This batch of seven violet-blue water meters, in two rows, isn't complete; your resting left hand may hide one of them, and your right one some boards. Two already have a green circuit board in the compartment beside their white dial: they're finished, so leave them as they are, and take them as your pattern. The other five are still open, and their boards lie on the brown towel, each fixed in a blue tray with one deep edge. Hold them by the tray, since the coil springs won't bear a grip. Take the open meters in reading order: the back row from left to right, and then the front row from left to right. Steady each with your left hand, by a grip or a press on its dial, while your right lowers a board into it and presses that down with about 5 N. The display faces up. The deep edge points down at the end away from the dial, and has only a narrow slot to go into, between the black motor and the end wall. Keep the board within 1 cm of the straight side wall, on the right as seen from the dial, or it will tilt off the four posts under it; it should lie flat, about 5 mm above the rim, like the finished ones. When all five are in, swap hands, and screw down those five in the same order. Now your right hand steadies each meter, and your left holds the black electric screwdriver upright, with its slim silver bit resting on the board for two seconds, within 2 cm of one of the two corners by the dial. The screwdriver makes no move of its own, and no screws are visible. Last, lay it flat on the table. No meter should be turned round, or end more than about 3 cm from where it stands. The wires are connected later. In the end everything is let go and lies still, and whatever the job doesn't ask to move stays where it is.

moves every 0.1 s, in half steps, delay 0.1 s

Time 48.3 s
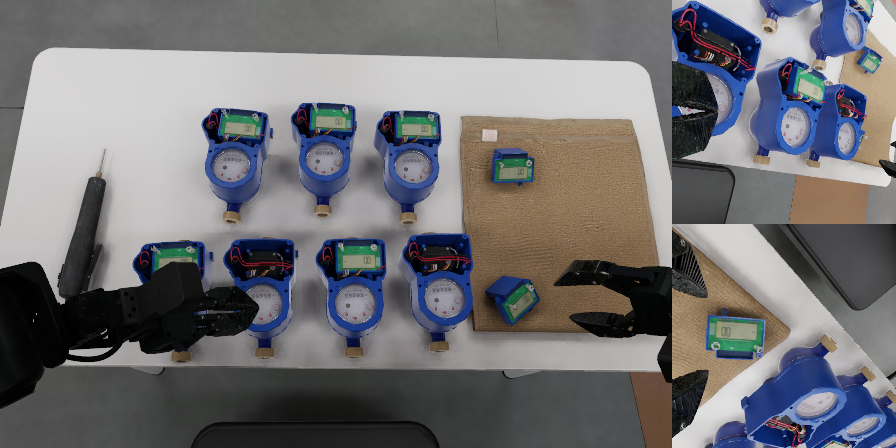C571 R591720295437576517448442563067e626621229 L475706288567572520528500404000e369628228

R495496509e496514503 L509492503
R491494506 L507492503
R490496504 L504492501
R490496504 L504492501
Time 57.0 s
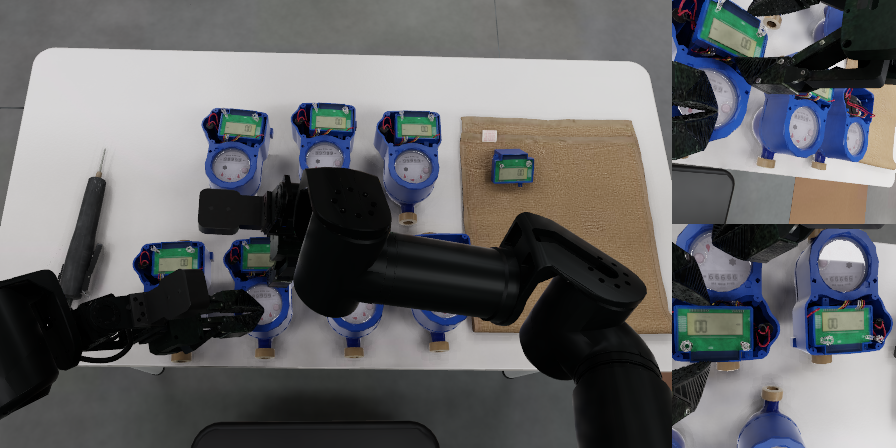C571 R478714310472596504499496600052e562648275 L476712289568570520527501404000e370632228

L496504499
L496504499
L496506499
L496506499
L496504499
L496506499
L496506499
L496504499
L496504499
L496506499
L496506499
R500500500500500500514 L496504499
R500500500500500500511 L496504499
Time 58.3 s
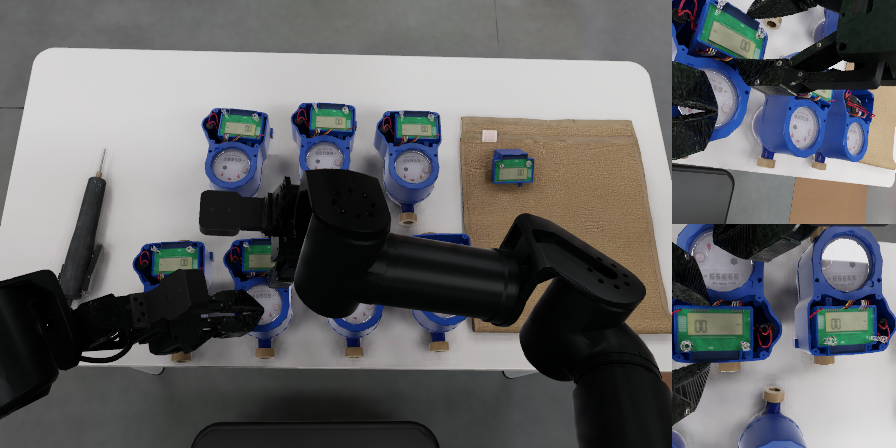C571 R479714310472596504499496600053e562648274 L476712289568570520527501404000e370632228

R498488498500500500505 L496506499
R493478497 L496506499
R478468491500498500483 L496504499
R468464487500498500484 L496504499
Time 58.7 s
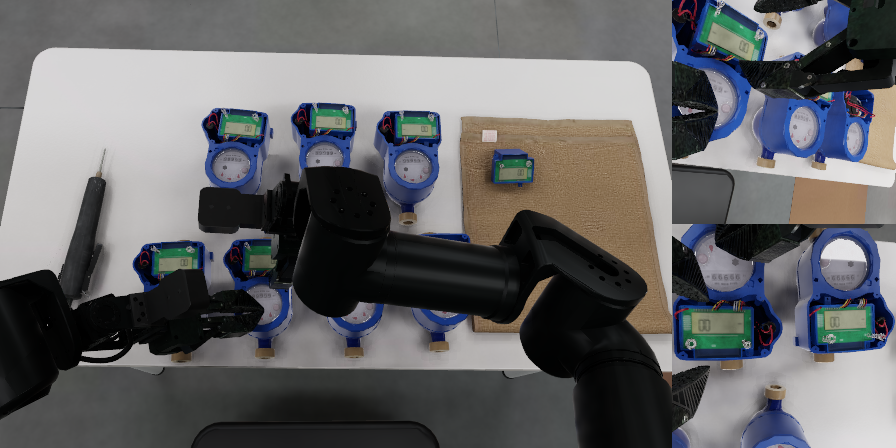C571 R478711310473596504500496600057e561647276 L476712289568570520527501404000e370632228

R469474487500498502469 L496506499
R478488489500498502477 L496506499
R485500492500500500468 L496504499
R485504494500500500478 L496504499
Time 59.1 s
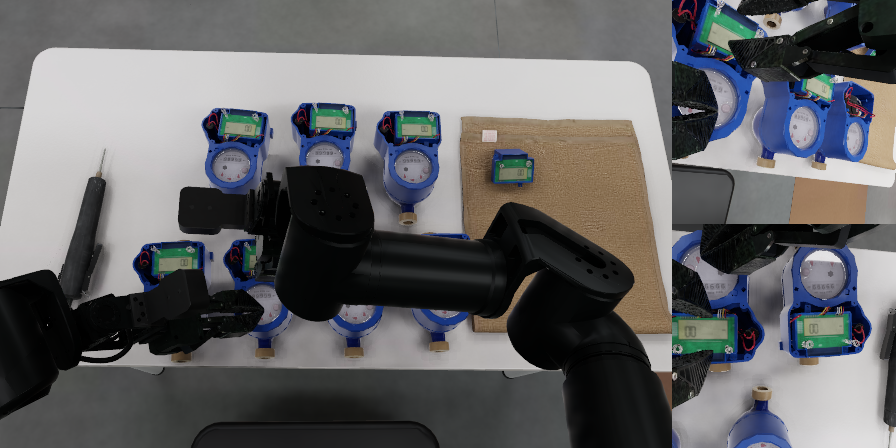C571 R474708309473596504499495600028e558645277 L476712289568570520527501404000e370632228

R493514495500500500476 L496506499
R499522494500498500485 L496506499
R503522493498498500493 L496504499
R508518497 L496504499
